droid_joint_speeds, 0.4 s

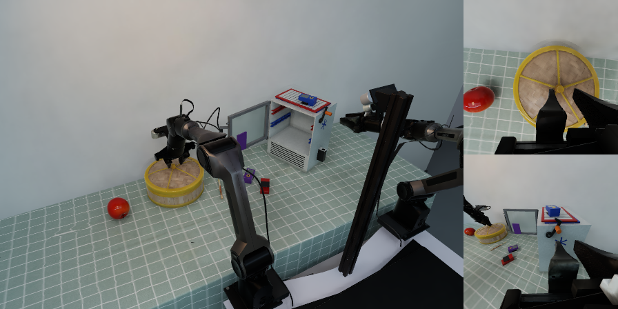R joints -17 54 -23 -73 -37 61, 299 -253 268, 92 35 -19, 35 -94 1, 29. L joints 3 117 -99 -1 51 0, 509 337 134, 41 3 -91, 7 -100 0, 41. Camera -441 580 841, 73 -37 -58, -45 -89 0

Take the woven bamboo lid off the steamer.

[0.00, 0.00, 0.00, 0.00, 0.00, 0.00, 0.70, 0.00, 0.03, 0.01, 0.00, -0.03, 0.00, 0.59]
